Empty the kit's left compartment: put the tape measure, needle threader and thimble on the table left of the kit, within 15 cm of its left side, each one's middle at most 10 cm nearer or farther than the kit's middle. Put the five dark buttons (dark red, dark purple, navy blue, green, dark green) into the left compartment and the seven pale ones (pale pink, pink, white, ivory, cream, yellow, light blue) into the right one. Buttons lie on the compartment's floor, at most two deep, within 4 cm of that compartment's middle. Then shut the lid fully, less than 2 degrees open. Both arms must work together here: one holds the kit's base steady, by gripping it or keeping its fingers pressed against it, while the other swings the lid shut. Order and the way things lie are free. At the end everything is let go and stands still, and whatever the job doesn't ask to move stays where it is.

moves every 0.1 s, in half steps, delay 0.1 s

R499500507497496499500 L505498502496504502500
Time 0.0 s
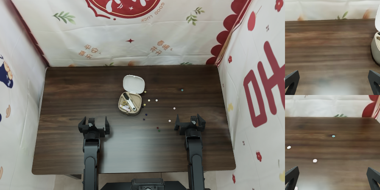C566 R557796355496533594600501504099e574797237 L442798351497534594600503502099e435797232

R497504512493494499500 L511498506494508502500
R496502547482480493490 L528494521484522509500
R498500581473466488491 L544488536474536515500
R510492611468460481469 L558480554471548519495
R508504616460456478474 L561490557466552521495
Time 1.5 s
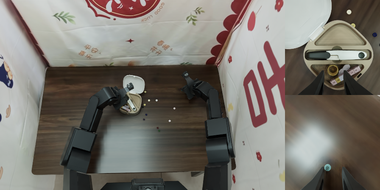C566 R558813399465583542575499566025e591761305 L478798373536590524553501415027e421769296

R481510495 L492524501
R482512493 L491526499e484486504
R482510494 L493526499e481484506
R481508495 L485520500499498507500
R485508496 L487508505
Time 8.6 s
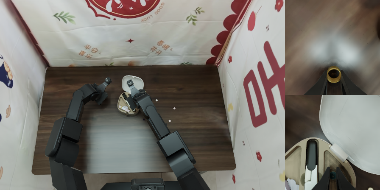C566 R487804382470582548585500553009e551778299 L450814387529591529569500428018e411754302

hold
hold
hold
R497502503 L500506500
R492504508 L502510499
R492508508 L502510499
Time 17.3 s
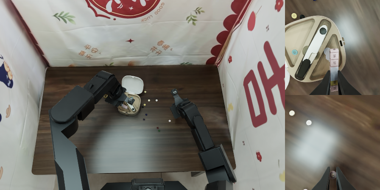C566 R537802373474583549587499549009e589780283 L468797369520597490453500412010e426713323

R345458534521498513500 L367526500
R346478531518500512500 L384540497
R356484535517502510500 L396550501
R373492533514500507500 L432560499
R384498530511500506500 L452570494498494505500
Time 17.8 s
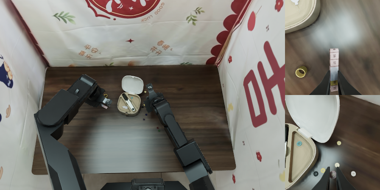C566 R501799380468571562589500546009e567783290 L444805370521597491452502412010e418713320

R429508522508502503500 L474564489495496504500
R462514512 L487548490
R491512510 L504524500
R499506509 L510514498
R494494507e510490513 L507512495
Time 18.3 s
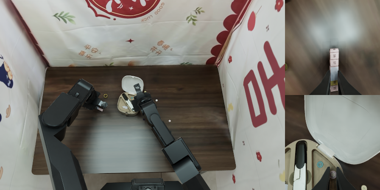C566 R492804383468570564590501544009e557783292 L440813370519598490454500411010e420718320

R494488507e511490515 L505512496
R497484508506496499500 L504512494
R502478514505498502500 L507510495
R505480511 L506506498
R505480513 L504502500
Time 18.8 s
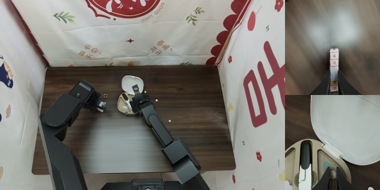C566 R490804382466569564589502545009e557782293 L440815369519598489454499411010e420718320

R507484510
R507492506
R505496502
hold
R498496501
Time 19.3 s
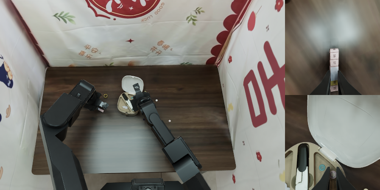C566 R491803383467568565589501545009e558782294 L441815369519598489454499411010e420719321

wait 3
R496506500 L498504501
R495514498 L498510501
R497516497499500498512 L502510499
R496514495497500499512 L504508498
R498500494497500499508 L506506498500502500517
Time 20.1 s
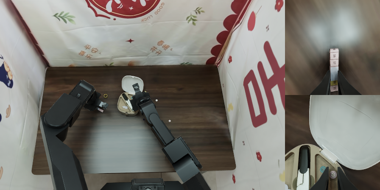C566 R490803383466567566589501546019e558781294 L440816369519598490454500411010e421719321

R498486496e507492510 L503504497500502500518
R504474494e515492509 L502490495500500500512
R515462494501500497500 L503474497
R549476473497504497500 L500462500
R575488453492506497500 L499454503
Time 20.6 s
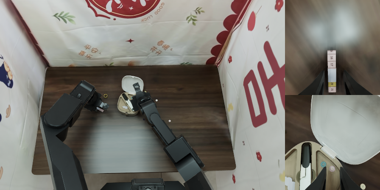C566 R493798381468570563589500545019e564781293 L441815368517598489453498412027e420718320

R606498433490506496500 L500436511
R620514419484508494500 L509426507504494498500
R624516419485508496505 L548432506506486504500
R618514424488508497505 L581444507508478508500
R608536428489508494500 L617468504507474506500
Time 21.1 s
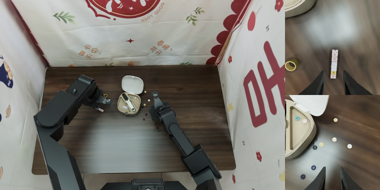C566 R521800363476580555591499541023e582784282 L448801370512599494466499406027e418715320

R596554435490506496500 L633496496504472509500
R561564454490506498500 L627510492503478512495
R537564475495506498500 L610504492503484512495
R513550490 L566500491501490508500
R511550489494504501500 L537504489
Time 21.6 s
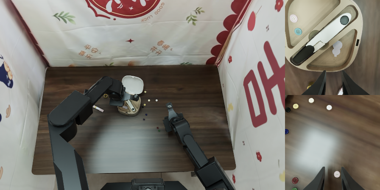C566 R534810355479582553592499539023e593785270 L475801370503600500488500401022e426720322

R508534492494502501500 L511510491
R505524491494502501500 L505516491
R506516493 L506520493
R506514493 L506520493
R506514493 L503518497
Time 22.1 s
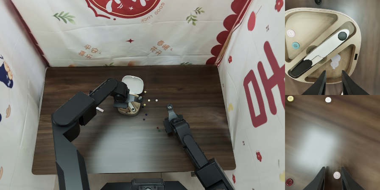C566 R534813355478583552592499539023e593786269 L476803369503600500487500401022e428721323

R506514493 L499514498
R504512494 L499508498
R501508497 L501504497
hold
hold
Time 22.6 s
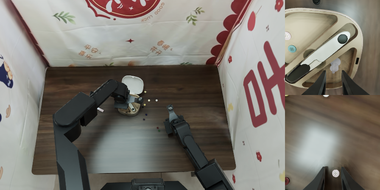C566 R536815354479583551593500538023e593786268 L476805369503600499487500401022e429722323

hold
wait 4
R504500498 L499500498
R507502497 L498498496
R506504498 L498502496
R502506499 L495508498
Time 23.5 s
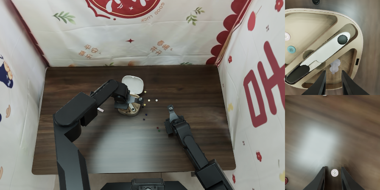C566 R536815354479583551593500538023e593786268 L477806369503600499487500401022e429722323

R502508499 L492516497
R502510499 L496522495
R501510497 L498518496
R501512497 L497514499
R501514497497500499495 L496514495
